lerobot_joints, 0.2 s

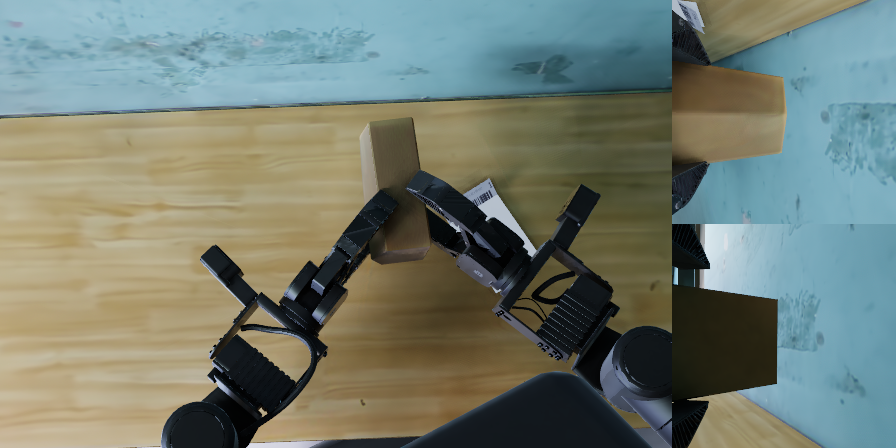R joints 34 -20 8 -120 -98 12 13, 379 -102 145, 87 50 0, 0 0 -100, 108. L joints 6 24 -29 -105 100 30 -7, 360 -85 144, 50 -87 0, 0 0 100, 83. Camera 168 57 1073, 20 -8 -98, -37 -93 0
{"right_j1.pos": 34.3, "right_j2.pos": -20.0, "right_j3.pos": 7.8, "right_j4.pos": -119.6, "right_j5.pos": -98.3, "right_j6.pos": 11.6, "right_j7.pos": 13.0, "right_grip.pos": 100, "left_j1.pos": 6.4, "left_j2.pos": 23.6, "left_j3.pos": -29.0, "left_j4.pos": -105.2, "left_j5.pos": 100.5, "left_j6.pos": 29.5, "left_j7.pos": -7.0, "left_grip.pos": 77}

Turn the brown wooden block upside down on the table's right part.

{"right_j1.pos": 33.9, "right_j2.pos": -19.9, "right_j3.pos": 8.1, "right_j4.pos": -119.3, "right_j5.pos": -98.2, "right_j6.pos": 11.5, "right_j7.pos": 12.8, "right_grip.pos": 100, "left_j1.pos": 6.4, "left_j2.pos": 23.6, "left_j3.pos": -29.0, "left_j4.pos": -105.2, "left_j5.pos": 100.5, "left_j6.pos": 29.5, "left_j7.pos": -7.0, "left_grip.pos": 56}
